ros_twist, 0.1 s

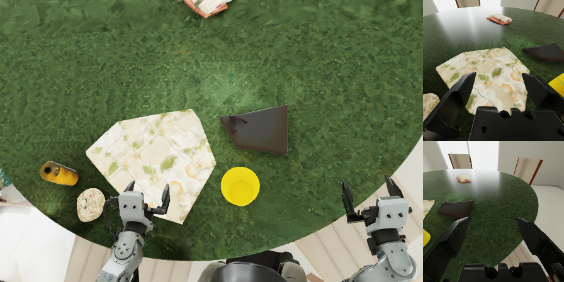R 308 -203 160, 93 27 -26, 28 -96 -2, 82. L 221 277 117, 90 7 -42, 8 -100 1, 81. Camera 145 24 866, 27 16 -95, 19 -97 -11

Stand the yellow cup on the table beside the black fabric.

right_twist: {linear: {x: 0.000, y: 0.000, z: 0.000}, angular: {x: 0.00, y: 0.00, z: 0.00}}
right_gripper: {position: 0.082}
left_twist: {linear: {x: 0.000, y: 0.000, z: 0.000}, angular: {x: 0.00, y: 0.00, z: 0.00}}
left_gripper: {position: 0.082}
